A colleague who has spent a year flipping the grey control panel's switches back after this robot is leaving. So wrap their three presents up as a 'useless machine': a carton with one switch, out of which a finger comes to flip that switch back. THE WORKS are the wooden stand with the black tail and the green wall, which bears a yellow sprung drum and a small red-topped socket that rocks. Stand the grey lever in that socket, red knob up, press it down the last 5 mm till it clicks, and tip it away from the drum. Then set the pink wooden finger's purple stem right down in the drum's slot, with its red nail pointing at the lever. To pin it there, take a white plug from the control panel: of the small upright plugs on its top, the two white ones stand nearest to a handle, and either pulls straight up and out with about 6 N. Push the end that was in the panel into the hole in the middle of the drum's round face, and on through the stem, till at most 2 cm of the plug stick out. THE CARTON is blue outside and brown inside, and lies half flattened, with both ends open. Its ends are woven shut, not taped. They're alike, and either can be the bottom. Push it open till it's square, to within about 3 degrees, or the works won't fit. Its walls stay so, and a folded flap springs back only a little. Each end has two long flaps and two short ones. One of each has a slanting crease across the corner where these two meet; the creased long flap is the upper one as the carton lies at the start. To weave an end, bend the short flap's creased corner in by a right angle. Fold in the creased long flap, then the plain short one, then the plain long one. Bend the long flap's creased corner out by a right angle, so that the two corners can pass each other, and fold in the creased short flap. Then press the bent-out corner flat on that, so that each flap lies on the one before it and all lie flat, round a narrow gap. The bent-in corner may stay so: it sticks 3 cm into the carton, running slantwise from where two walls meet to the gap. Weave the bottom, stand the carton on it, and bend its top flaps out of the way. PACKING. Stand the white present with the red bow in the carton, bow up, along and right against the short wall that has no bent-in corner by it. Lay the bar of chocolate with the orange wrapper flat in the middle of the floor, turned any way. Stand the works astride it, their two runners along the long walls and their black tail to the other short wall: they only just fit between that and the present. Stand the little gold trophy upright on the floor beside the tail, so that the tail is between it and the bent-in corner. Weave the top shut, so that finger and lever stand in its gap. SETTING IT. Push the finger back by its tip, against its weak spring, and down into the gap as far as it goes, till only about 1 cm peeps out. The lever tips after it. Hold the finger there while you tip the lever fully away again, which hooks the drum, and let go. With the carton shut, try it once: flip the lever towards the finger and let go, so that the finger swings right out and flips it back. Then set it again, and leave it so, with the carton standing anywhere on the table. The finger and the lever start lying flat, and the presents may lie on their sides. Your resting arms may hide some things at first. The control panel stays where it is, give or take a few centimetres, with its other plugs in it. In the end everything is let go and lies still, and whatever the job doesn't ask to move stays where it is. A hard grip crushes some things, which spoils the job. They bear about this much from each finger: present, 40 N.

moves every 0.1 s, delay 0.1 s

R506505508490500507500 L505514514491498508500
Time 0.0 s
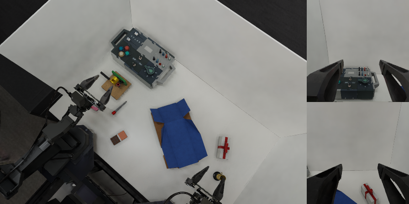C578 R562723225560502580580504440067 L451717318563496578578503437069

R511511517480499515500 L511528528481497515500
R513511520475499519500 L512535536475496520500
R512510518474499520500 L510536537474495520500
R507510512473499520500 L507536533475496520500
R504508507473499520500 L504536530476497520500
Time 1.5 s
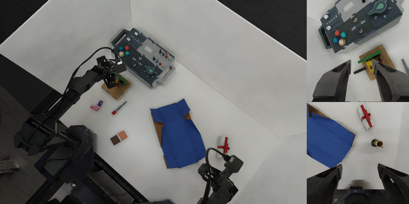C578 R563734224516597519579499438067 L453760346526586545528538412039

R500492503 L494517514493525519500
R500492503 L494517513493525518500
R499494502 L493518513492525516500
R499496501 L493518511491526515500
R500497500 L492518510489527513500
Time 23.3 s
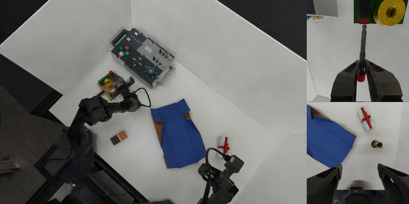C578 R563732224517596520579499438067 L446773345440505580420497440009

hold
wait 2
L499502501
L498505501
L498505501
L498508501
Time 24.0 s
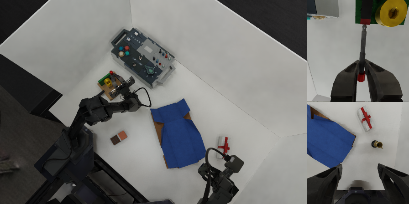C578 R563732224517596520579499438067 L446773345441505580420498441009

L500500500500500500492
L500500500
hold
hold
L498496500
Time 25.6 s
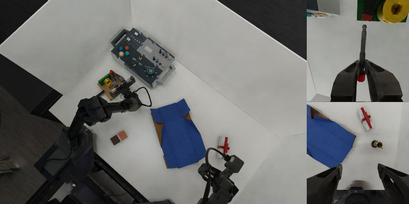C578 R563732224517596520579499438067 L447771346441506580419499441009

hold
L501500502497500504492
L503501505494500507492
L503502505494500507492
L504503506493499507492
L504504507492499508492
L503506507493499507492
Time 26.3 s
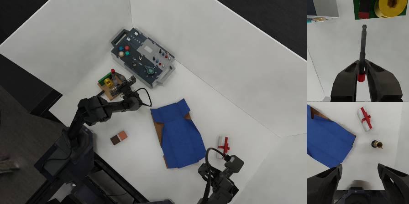C578 R563732224517596520579499438067 L448771347441506580420485442009

L502506505496499504492
L501506503
L500505502
L499505501
L500505502
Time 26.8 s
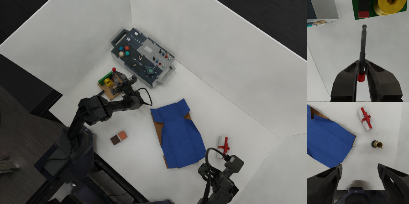C578 R563732224517596520579499438067 L449771348440507580421480442009

L500505502
L500504501
L499503501
hold
hold
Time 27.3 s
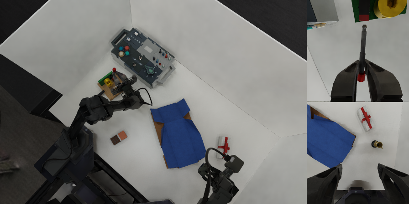C578 R563732224517596520579499438067 L449772348440507579421479442009

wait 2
L499502500
L499505500
L499505500
L498507499
L498508499
L498508499
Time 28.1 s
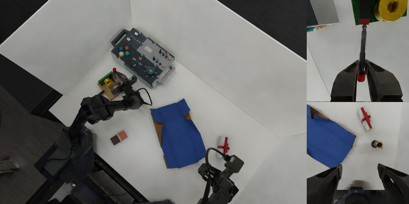C578 R563732224517596520579499438067 L449773348440506580421478442009

L500500500
L500500500500500500492
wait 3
L500497500
L500493501
L501493500
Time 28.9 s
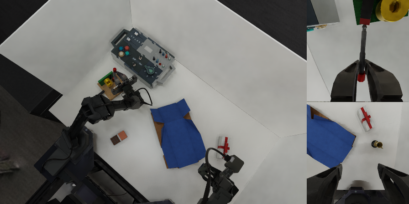C578 R563732224517596520579499438067 L449773349440506580421478442009

L501493500
L501494500
L501493500
L501493500
L501494500
L501496500
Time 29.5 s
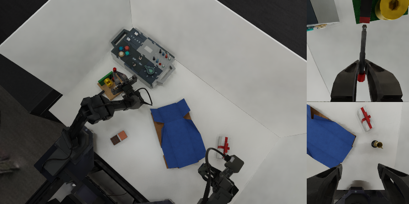C578 R563732224517596520579499438067 L449772349440506580421478442009

L500498500
hold
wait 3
L500501503497500502492
L501503505495500504492
L502505507493500505492
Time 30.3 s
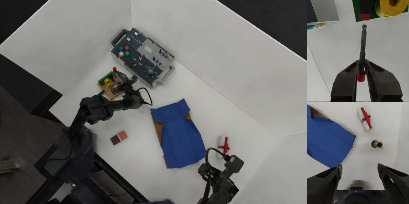C578 R563732224517596520579499438067 L449772349440506580421476443009

L501504505495499503492
L500504503
L500504501
L500504501
L500504501
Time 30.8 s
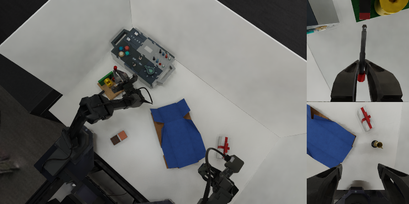C578 R563732224517596520579499438067 L450772350439508579422471444009

L500503501
L500503501
L500503500
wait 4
L499502499
L498505498
L499505498
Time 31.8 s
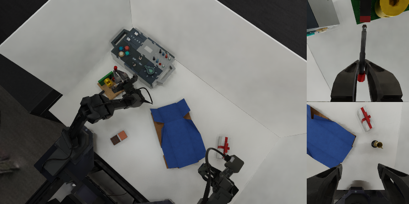C578 R563732224517596520579499438067 L450773351439509579423470444009

L498507498
L497508498
L498507498
L497508497
L497509497
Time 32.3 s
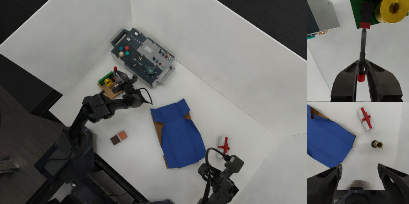C578 R563732224517596520579499438067 L449775350439508579423471443009

L498507497
L498508497
L497509496
L497508497
L500500500
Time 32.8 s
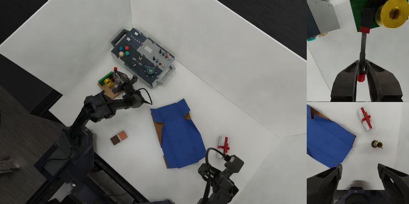C578 R563732224517596520579499438067 L449777350439507579423471443009

L500500500500500500492
hold
hold
L500501499500500500514
L500501499500500500505
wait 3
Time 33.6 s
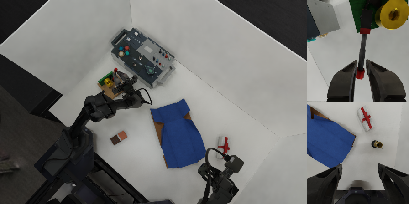C578 R563732224517596520579499438067 L449777350439507579423471443015

hold
L499503499
L499506499
L498506499
L497507499
L498508498
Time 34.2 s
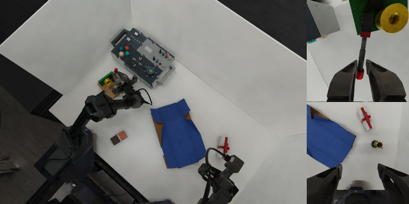C578 R563732224517596520579499438067 L449778350439507579423471443015

L498507498
L499504498500500500485
L498502499500500501485
L499501499499500501491
L499502499499500500491
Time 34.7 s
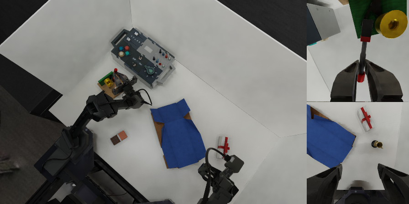C578 R563732224517596520579499438067 L449780350439507579423472443009

L499502499499500500492
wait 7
L499503499
L499506499
L499506498
L499507498
L498510498
L498510498
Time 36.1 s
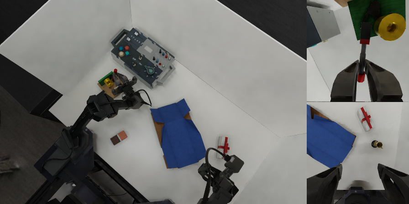C578 R563732224517596520579499438067 L448781349439507579423471443009

L498511498
L497513497
L497514497
L497513497
L500500500500500500492
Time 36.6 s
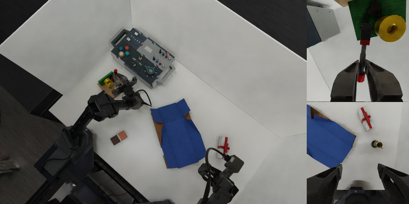C578 R563732224517596520579499438067 L448781349439505579423472443009

hold
L500502500
L499502500
L501503501497500502514
L502504502495500505500
L502503502496500504524
L502499502499500502516
L502498502501500500510
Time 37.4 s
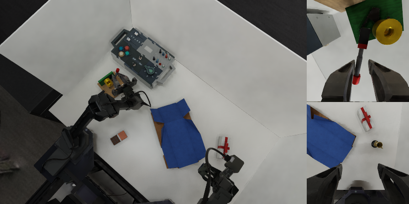C578 R563732224517596520579499438067 L448783349439507579424466445028

L501498501
L502498502
L502498502
L501498501
L505495497
L507494492
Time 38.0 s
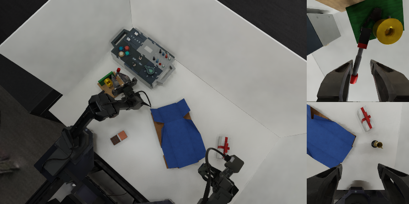C578 R563732224517596520579499438067 L448783349439506579424466444032

L509492490
L509492491
L508492492
L507491493
L507490494
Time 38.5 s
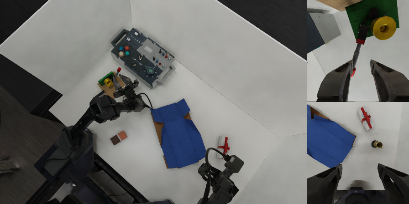C578 R563732224517596520579499438067 L451782346439506579424465445032

L508490494
L507490495
L505492497
L503493499
L502494499
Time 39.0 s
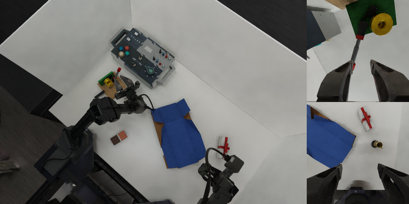C578 R563732224517596520579499438067 L453780344439506579424465445032

L503494500
L502495499
L501498500
hold
hold
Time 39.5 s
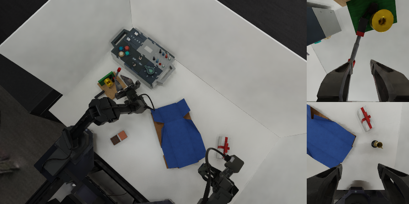C578 R563732224517596520579499438067 L453779344439506579424466444032

hold
L512498483499499500500
L524496465499498499500
L506495468498491492500
L479495480497485486500
L452498493495477481500
L440502496495473479500
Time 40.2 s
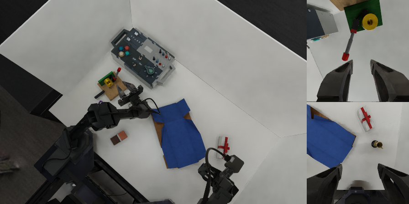C578 R563732224517596520579499438067 L454777334432516572427473437032

L439506493495472478500
L442508489496472478500
L448511483497473478500
L452514480497473478500
L459517477498473478500
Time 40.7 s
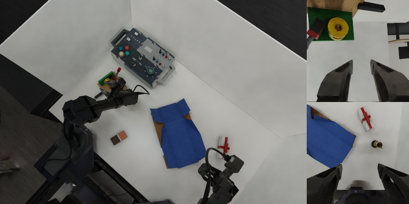C578 R563732224517596520579499438067 L431778330420545539451490413032

L463518475499473477500
L470519473501472478506
L474520473502472478506
L479521473502472479533
L483521474502471479531
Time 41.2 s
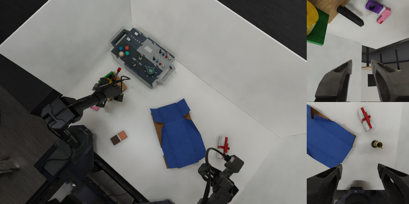C578 R563732224517596520579499438067 L418784320431572510488502401041

L488521475503471479519
L491520476504470480505
L496519480506470481500
L498519482506470481500
L500519484506470482500
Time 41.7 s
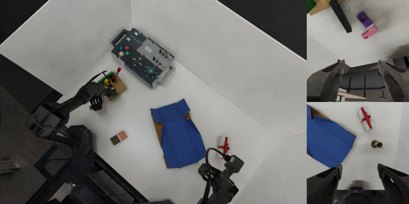C578 R563732224517596520579499438067 L415791311457590492531506405064

L500518487507469483500
L501517490507468484500
L501515492508468485500
L501514496509468486500
L500514498509468486500
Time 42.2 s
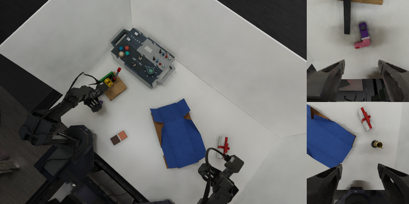C578 R563732224517596520579499438067 L415796308486599493570505429064

L499525499506474489500
L498535499504481493500
L498529496500489497500
L497518494498494499500
L497510494497496500500
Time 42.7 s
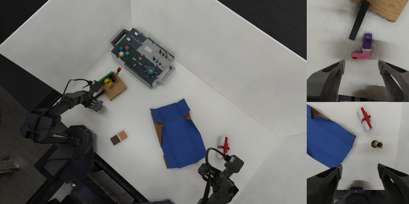C578 R563732224517596520579499438067 L416803309500600501587501450064

L497508494498497500500
L497507494497497500500
L497507494497497501500
L497505495498498501500
L499503497
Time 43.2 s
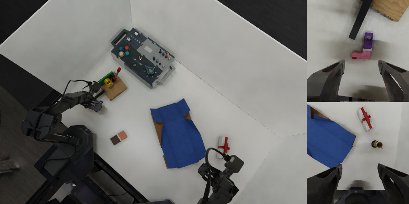C578 R563732224517596520579499438067 L415805308500600500588500453064

L500502498
L500501499
hold
hold
hold
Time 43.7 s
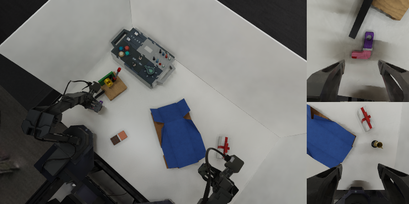C578 R563732224517596520579499438067 L415806308499600499588500453064

L500503500
L500505500
L500506499
L500507499
L501508499
L501507499500501500500
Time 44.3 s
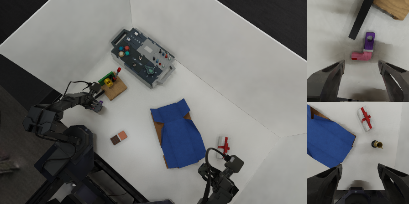C578 R563732224517596520579499438067 L415808308499600499588500453064

L500507499
L500508499500502500500
L501507499
L501507499
L501507499
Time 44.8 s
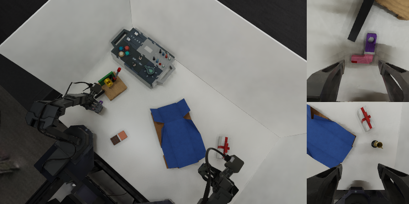C578 R563732224517596520579499438067 L415811307499600499588501453064

L501507499
L501506499
L501505498
L501504498
L501504499
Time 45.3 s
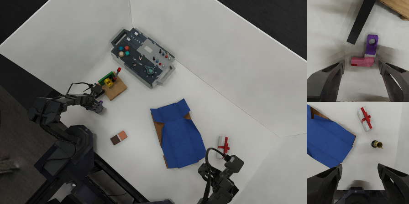C578 R563732224517596520579499438067 L415814307499600500588501453064

L501504499
L501504499
L501504499
L501504499
L501504499
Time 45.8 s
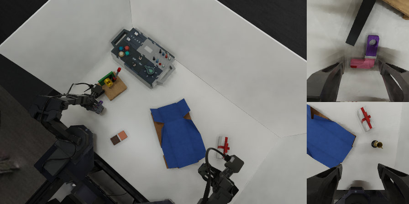C578 R563732224517596520579499438067 L415815307499600499588501453064

L501504499
L500500500500500500500
L500500500
L500500499
L500499499
L499498499
L499497498
L500497499
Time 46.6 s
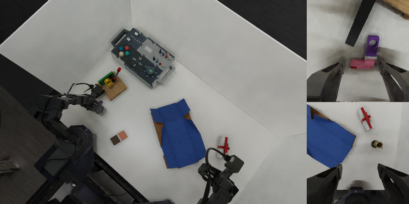C578 R563732224517596520579499438067 L415815307499600499588500453064

L500497500
L500497501
L500497501501500500469
L500497501501500500469
L500498500500500500478
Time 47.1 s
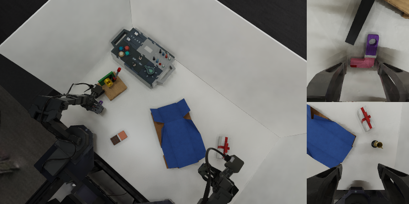C578 R563732224517596520579499438067 L415815307499600499588501453050

L500499500500501500489
L500499500500500500489
L500500500500500500489
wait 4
L500476500
L500452500
L500441500499502501490
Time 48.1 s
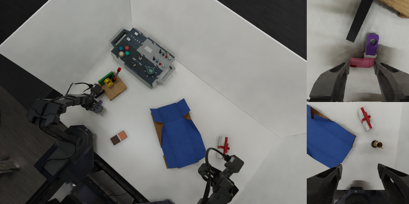C578 R563732224517596520579499438067 L415810307499600499588500452045

L500442501499503502490
L497461501496511507490
L495479500493519511490
L494492501490525515490
L492496503490527517490
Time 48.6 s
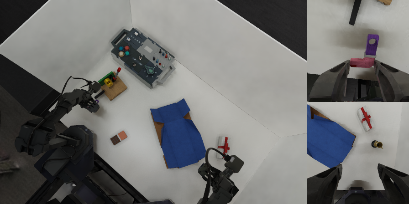C578 R563732224517596520579499438067 L413793305489599493580504440045

L491496506490527519490
L491495509491527519490
L492493514492528520490
L493492517492528521490
L495490520493527522490
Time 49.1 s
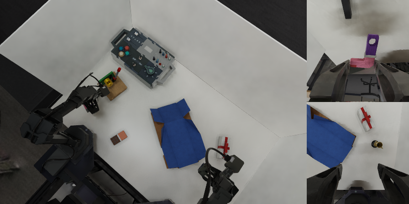C578 R563732224517596520579499438067 L409791306458590490547512412045

L497488523495526522490
L502485527496526522490
L505484529497527523490
L510482531499526523490
L514481532500526524490
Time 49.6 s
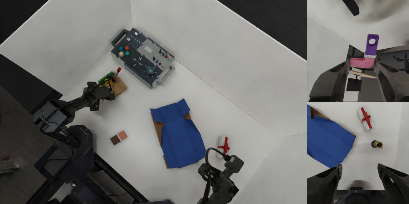C578 R563732224517596520579499438067 L408786315430571506505513401045

L520479532502526524490
L525478533503526524490
L532476532505525523490
L537476531506525523490
L544475528508525523490
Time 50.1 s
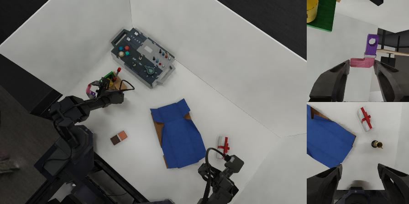C578 R563732224517596520579499438067 L417778328418543537463509408045

L549475525510525523490
L556474519512525522490
L560474515513526521490
L543488516511520516490
L524503520508514511490
